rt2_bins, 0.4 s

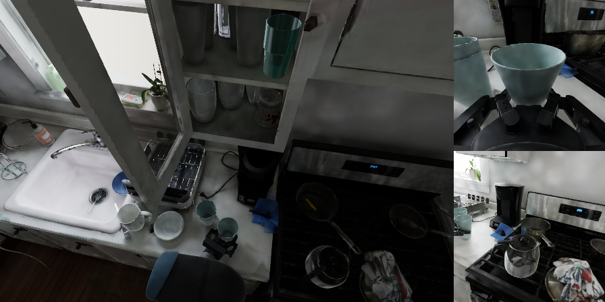R 485 64 56, 87 -31 -37, -34 -94 0, 65. Camera 148 5 1131, 59 12 -80, 20 -98 0

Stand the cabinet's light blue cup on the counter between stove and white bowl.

0 128 128 124 128 128 128 178
